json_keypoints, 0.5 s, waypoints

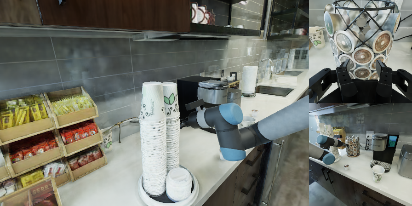R 688 51 182, 90 8 -43, 9 -100 0, 51. Camera 164 510 516, 81 -51 -31, -55 -83 -6
{"arm": {"points": [580.3, 41.6, 234.0, 684.8, 86.8, 181.9, 691.3, 15.7, 182.3]}}

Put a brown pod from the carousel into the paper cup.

{"arm": {"points": [592.8, 42.8, 230.5, 697.0, 88.2, 177.8, 703.5, 16.9, 178.0]}}
